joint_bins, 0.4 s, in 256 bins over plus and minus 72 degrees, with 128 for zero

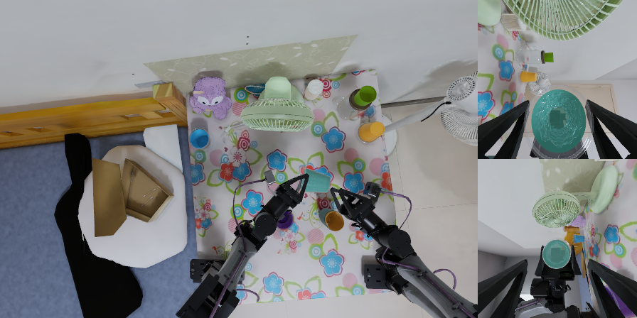R joints 33 77 17 59 -13 90, 293 -75 219, 70 72 -1, -1 0 -100, 84. L joints -39 91 29 60 3 -90, 334 30 219, 74 -67 -1, 1 0 100, 81. Camera 329 162 1057, 7 7 -99, 1 -100 -7

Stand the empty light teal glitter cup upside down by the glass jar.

132 135 133 129 131 128 239 128 128 128 128 128 128 225
